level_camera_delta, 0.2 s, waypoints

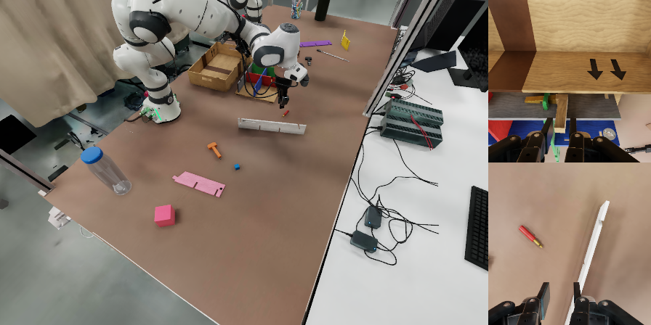R 164 700 853, 4 100 7, 14 6 -99, 32. L 9 742 1392, 53 82 -20, 37 -1 93, 24. Camera 858, -2 81 59, 100 2 0

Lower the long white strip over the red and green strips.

R454533475493535506499 L499501498499499501501
